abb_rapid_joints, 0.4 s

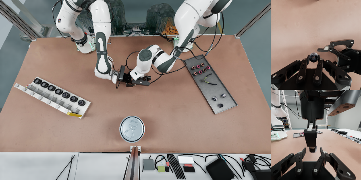R joints 86 47 -48 -121 145 103 -139, 452 38 139, 15 96 -22, 99 -15 1, 61. L joints -32 29 -16 -103 7 130 -40, 454 61 139, -2 -3 -100, -17 -98 3, 36. Camera 818 25 943, -33 -2 -94, 0 100 -2
T_ROB_R: MoveAbsJ [86.4,47.5,-48.3,-121.2,144.9,102.8,-139.1], vmax, fine, tool0;
T_ROB_R: g_MoveTo 61.5;
T_ROB_L: MoveAbsJ [-32.1,28.8,-15.7,-103.0,7.1,129.8,-40.1], vmax, fine, tool0;
T_ROB_L: g_MoveTo 36.0;

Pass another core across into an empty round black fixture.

T_ROB_R: MoveAbsJ [85.3,47.6,-46.6,-117.7,144.9,106.4,-137.3], vmax, fine, tool0;
T_ROB_R: g_MoveTo 60.9;
T_ROB_L: MoveAbsJ [-32.7,30.1,-15.5,-101.3,9.8,129.0,-42.6], vmax, fine, tool0;
T_ROB_L: g_MoveTo 0.4;
